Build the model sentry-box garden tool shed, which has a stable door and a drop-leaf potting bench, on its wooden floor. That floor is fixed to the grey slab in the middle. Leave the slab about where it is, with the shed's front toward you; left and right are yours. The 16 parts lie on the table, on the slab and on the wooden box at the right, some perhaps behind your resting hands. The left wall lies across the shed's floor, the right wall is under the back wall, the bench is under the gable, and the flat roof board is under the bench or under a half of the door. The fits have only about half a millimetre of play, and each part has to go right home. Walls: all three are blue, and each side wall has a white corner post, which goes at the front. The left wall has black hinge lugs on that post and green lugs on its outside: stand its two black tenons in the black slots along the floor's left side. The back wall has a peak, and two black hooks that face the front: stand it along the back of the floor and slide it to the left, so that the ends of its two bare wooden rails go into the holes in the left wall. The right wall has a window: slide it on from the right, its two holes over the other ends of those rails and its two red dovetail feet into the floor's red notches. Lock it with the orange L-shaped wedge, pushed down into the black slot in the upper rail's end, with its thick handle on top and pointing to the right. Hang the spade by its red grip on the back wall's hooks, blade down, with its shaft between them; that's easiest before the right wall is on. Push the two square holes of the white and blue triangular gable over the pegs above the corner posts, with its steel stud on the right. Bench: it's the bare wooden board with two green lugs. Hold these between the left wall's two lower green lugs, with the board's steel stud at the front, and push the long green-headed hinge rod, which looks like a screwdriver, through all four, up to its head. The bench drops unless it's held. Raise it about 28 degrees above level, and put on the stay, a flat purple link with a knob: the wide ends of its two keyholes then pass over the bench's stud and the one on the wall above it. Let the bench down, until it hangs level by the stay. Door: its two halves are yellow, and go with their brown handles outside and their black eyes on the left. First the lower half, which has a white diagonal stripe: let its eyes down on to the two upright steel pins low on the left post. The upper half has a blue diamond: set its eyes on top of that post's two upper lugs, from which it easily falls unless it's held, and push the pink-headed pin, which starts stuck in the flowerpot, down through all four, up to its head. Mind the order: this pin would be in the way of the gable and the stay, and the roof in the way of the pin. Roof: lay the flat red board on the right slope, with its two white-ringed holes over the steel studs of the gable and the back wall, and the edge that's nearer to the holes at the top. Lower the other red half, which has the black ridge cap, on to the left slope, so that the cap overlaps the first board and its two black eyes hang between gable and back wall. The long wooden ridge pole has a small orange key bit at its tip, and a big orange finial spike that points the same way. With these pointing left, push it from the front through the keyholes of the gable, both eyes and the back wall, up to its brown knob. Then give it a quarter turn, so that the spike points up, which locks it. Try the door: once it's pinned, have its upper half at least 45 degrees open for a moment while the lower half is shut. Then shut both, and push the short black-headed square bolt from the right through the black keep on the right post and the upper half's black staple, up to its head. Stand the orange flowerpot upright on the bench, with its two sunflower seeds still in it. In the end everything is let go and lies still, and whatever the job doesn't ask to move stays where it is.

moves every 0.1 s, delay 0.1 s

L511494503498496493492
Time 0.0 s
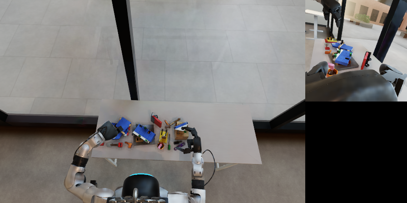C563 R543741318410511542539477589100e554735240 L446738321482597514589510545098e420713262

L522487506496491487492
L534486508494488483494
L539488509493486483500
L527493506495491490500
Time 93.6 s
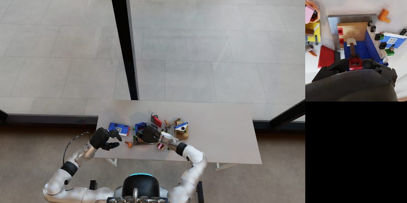C563 R494745326478585548402482487026e551703283 L463711304585553493545436562018e413689253

R500500500500500500516
R500498501501500500510
R500498501501500501508
R500498501501500501506
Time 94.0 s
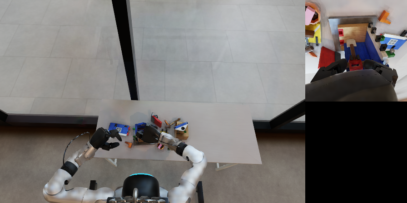C563 R494746326479585547402483487033e551704283 L463711304585553493545436562018e413689253

R500498501501500501505
R500498501501500501505
R500498501500500500505
R500499501500500500505
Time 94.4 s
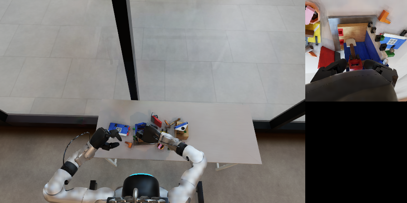C563 R494746326478585548402482487035e551704283 L463711304585553493545436562018e413689253

hold
hold
hold
R501496498
R502492496
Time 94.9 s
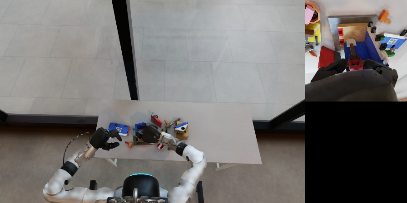C563 R494746326478585548402482487035e551703283 L463711304585553493545436562018e413689253

R504487493
R503484490
R504483488
R503482488
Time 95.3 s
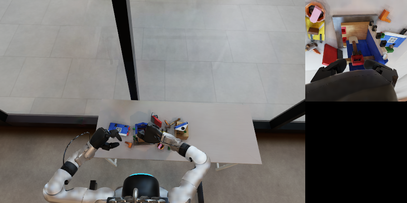C563 R497741325479585549402483487035e554701282 L463711304585553493545436562018e413689253

R501488491
R499494495
R498499498
hold
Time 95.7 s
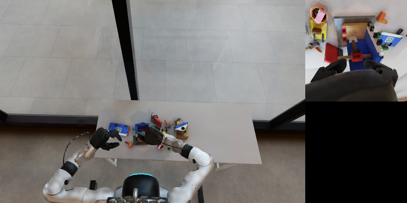C563 R497738322479585548402483486035e557698280 L463711304585553493545436562018e413689253

hold
R504495500499502503500 L497512509499497504540
R508491500499503505500 L495523518497494508540
R509489499499503507500 L495529522496493510540
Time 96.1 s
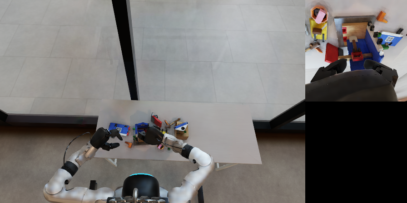C563 R498737322478585548402482488035e557698280 L463713306584553493545437563031e413690254

R508491498498504510500 L492532523495492512540
R508491498498506513500 L492533524495492513540
R508491499498507514500 L492532523495492513534
R506491499498507515500 L492533523494491513524
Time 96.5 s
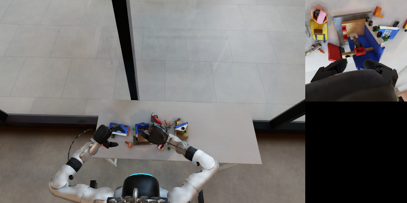C563 R502734322472583549405471494035e561698277 L462723313578562497546446571068e414696259

R506492499497507515500 L492534523494491514516
R506493499497507514500 L493531520495492513510
R506492500498508515500 L492532520495492514508
R506492499498508516500 L492533521494491515506
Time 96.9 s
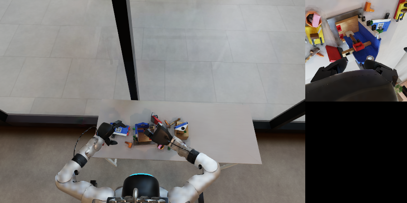C563 R504731322462578549411455504035e563699274 L461734321569573500545457578083e417701264

R505493499498507513500 L493528518495492513505
R506493499498507514500 L493529518495491514505
R506493499497508517500 L493531519494491516500
R505495499497507513500 L494524515495493513500
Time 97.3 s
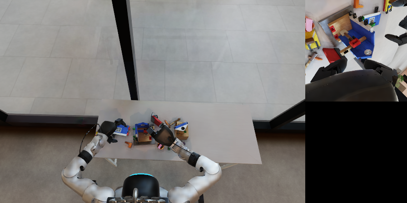C563 R506728322454572551421441513035e564701272 L459745327557582501542470585084e420705269

R505493500498507514500 L493523514495492514500
R507492499498509516500 L494525515495491516500
R509492499496511520500 L495529518495490519500
R509490499496511521500 L493528518495489520500e524514517
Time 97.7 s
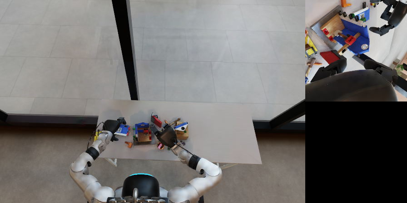C563 R508726322447565554435428522035e565704270 L459754332544590500538482591085e426709274

R509488499497511521500 L493525516496489521500
R510488498497510520500 L492521516497488522500
R514483498497510520500 L493515514498488522500
R518479499497509519500e507502486 L494513512499489522500
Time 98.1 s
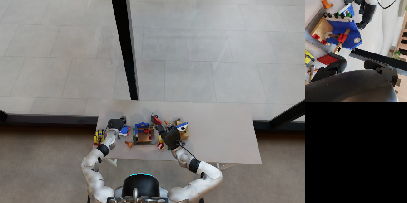C563 R511722322440553560458415533035e566706267 L459764336524597498528495596085e435713279

R513484499498506513500e506501489 L494506509500493516500
R510484499500502506500 L494503507501496511500
R509485498 L494501505502498508500
R511487498 L499501505502499507500
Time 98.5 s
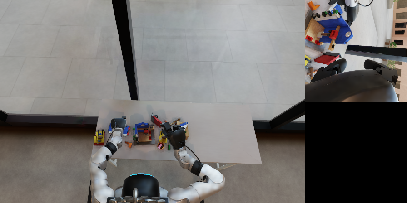C563 R517717322439546564472411537035e568705263 L458768338509600498520500598085e443715282

R508489497 L500499505502500506500
R506492497 L499498505502500505500
R505493498 L499497505502501505500
R504495498 L500497505502502505500
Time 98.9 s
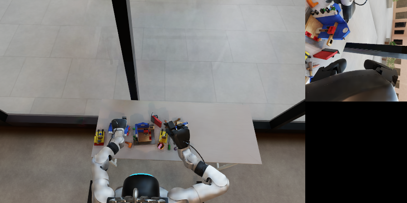C563 R520712322438546564472411537035e570701261 L458769338506600498517501599085e445716282

R505495498 L500497505502502505500
R505495498 L500497505502501505500
R505496499 L501497505502501504500
R502498499 L501495505502502504500
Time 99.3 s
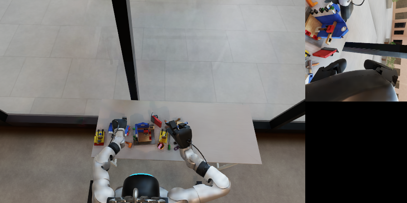C563 R522710322438546564473411537035e571699260 L458770338504600498516502599085e446717283

L500494505502502503500
R501502499 L501494505502503503500
R501502499 L500495505502502503500
R501502499 L500497503502502503500
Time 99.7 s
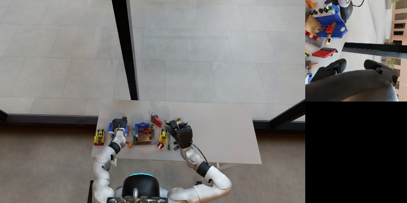C563 R522709322437545564473411537035e571698259 L458769339503600499517501599085e447716283

R501502499 L500498502
R501502499
R500502499
hold
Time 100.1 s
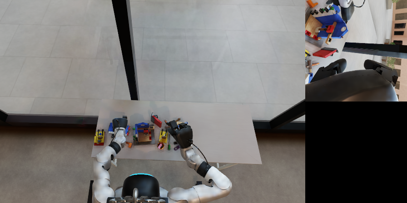C563 R523710322438546563473411537035e571698259 L458769339501600500518500598085e447716283

hold
hold
L500503500
L500506500
L500506500
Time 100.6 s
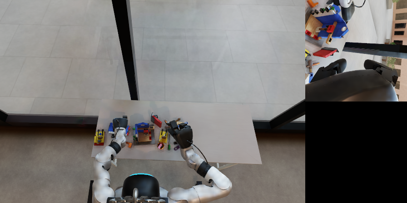C563 R523710322438546563472411537035e571698259 L458769340501600500518500598085e448716283

L498508499
L498510498
L499509498
L499509498
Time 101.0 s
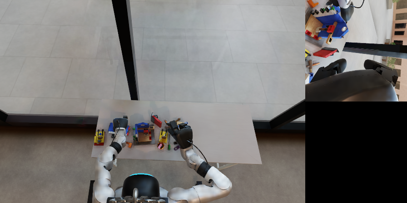C563 R523710322438546563472411537035e571698259 L458771340501600501519499598085e450717283

L498510498
L499509498
L498508498
L498509497
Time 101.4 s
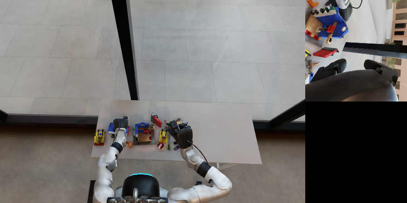C563 R523710322438546563472411537035e571698259 L458773340501600501519499598085e453718283

L499510497
L498509497
L498507497
L497504498
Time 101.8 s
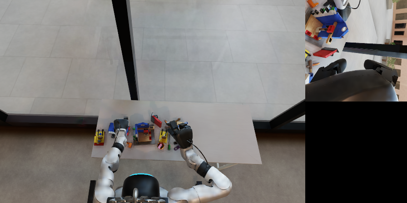C563 R523710322438546563472411537035e571698259 L459774340501600501519499598085e456719282

L500500500500500500500
hold
hold
L502501499
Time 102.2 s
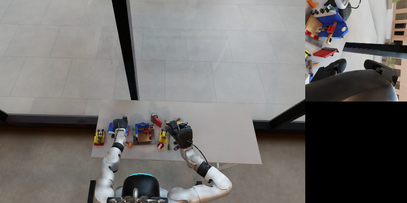C563 R523710322438546563472411537035e571698259 L458774341501600502518498598086e456719282

hold
L500501499500500500460
L500501499500500500460
L500502499499500500460
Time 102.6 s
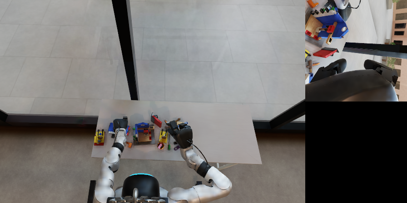C563 R523710322438546563472411537035e571698259 L458774341501600502518498598074e456719282

L500502499500500500460
L500502499499500499460
L502502499500501499460
L499502498
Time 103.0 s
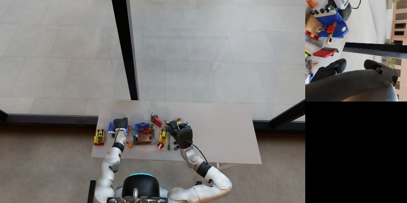C563 R523710322438546563472411537035e571698259 L458774341500600502518498598068e457719282

L502502499
L501502499
L498502499
L503502498
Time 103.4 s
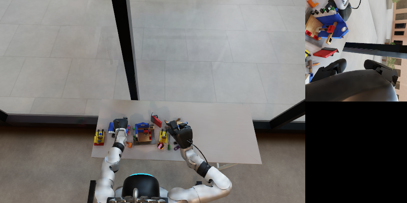C563 R523710322438546563472411537035e571698259 L458774341500600502518498598068e457719282

L502502498
L501502498
L500502498
L500502498
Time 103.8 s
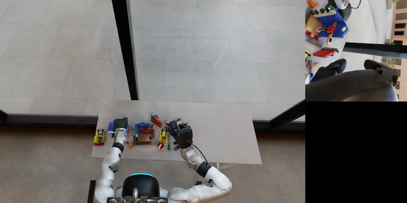C563 R523710322438546563472411537035e571698259 L458774341501600502518498598068e457719283

L500502499
L500502498
L500497499
L503493499
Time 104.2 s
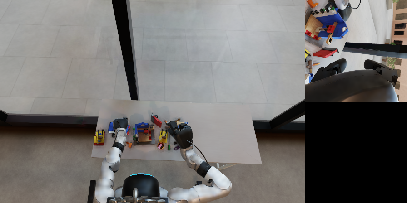C563 R523710322438546563472411537035e571698259 L458774341501600502518498598068e456719283

L502484499
L505476500
L505481501
L507488502
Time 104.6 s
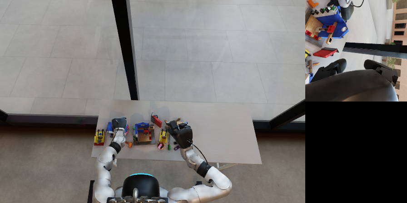C563 R523710322438546563472411537035e571698259 L456770340500600501517499598068e449717283

L505494503
L502494504
L502494504
L502494504
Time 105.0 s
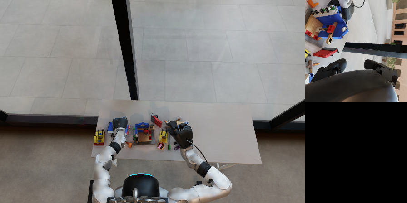C563 R523710322438546563472411537035e571698259 L458769340500600500518500598068e448716283

L501495503
L501496502
L501498502
hold
